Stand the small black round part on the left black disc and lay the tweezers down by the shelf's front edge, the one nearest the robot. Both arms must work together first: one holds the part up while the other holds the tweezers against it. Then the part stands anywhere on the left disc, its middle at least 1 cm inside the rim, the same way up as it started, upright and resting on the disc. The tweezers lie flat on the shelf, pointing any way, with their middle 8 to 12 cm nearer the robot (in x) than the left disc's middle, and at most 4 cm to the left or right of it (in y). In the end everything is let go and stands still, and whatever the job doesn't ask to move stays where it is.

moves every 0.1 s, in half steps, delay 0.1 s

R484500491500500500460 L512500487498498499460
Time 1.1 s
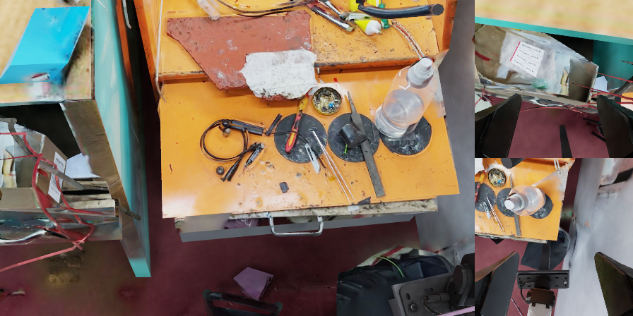C573 R588664339491587548598499521087 L414665300483556581598500521087

R468502482500500500460 L524502474497494497460
R442504469498500499460 L542504454495490496460
R429502457500502500472 L560506438495484494478
R445496461502506501477 L548506441495482494485
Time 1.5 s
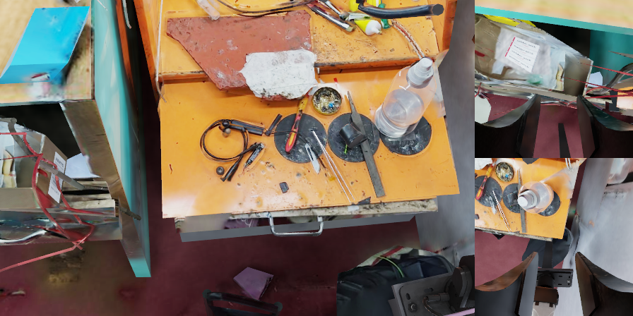C573 R581666336488589545597500526036 L419666298484557581598499520036

R449502460500508500491 L545514444492478493500
R448510462496508499500 L544524448490472493500
R435518458492504498500 L557530448488472490500
R455512468494506498500 L530524455492470493500
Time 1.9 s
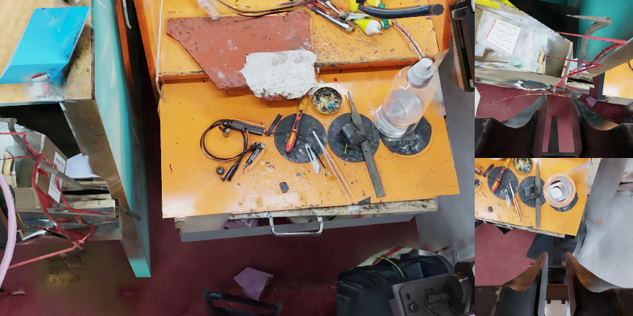C573 R570668330486590542595501530020 L431667291485559579598498521027

R460520472494506498500 L520522460493462496500
R458534471492506498500 L525526465493460496500
R443546467490502497500 L547530466493464496500
R456528479 L518522474496462499500
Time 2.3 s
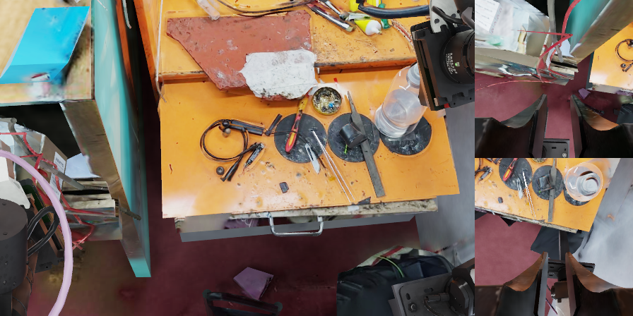C573 R561673325485592536594502533020 L443670286484563576597495524027

R462532489498506501500 L512524487496458501500
R462546495498506501500 L517522492500458500500
R453564490494500498500 L542524493501464498500
R462546495 L524512497502468499500
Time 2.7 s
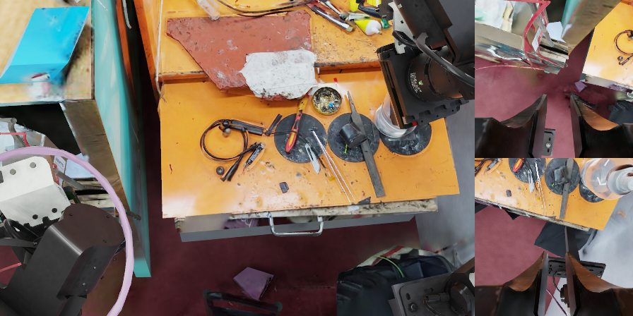C573 R555678322485594532594503535020 L450675284478567571594496533027

R465548505498502501500 L520512504505466497500
R466560509498502501500 L526512510505468497500
R463580506492498500500 L542516512505472497500
R468562503494498500500 L530510511504478499500
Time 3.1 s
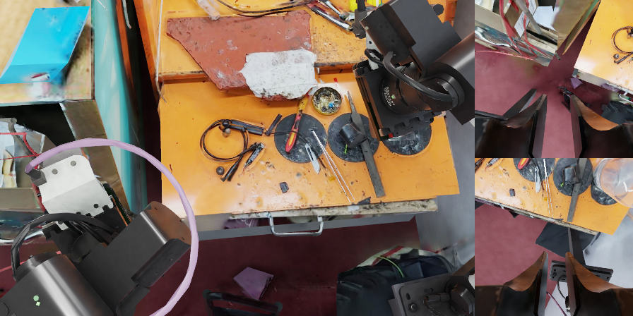C573 R549689320485595527593504538020 L461682285472571565590496544027

R469562508494498505500 L528514519504478499500
R469566508494496507500 L529514523505478497500
R469584506490494505500 L544524529502478499500
R472564502490494505500 L536516525504484499500
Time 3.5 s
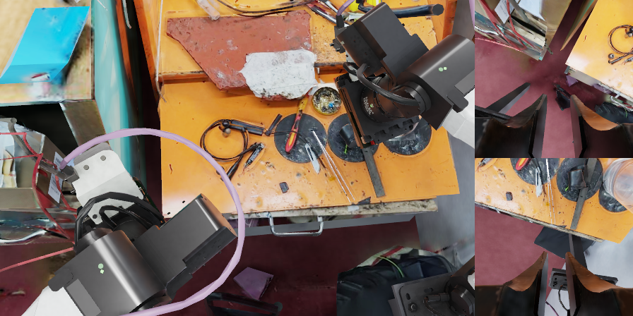C573 R546700321486596523592504539020 L467688287467573560585496552027

R474566505492492506500 L541518533506484495500
R475568507492490506500 L543518538506484493500
R479584507490488505500 L554530545502482492500
R484568504491490504500 L543524538502486494500
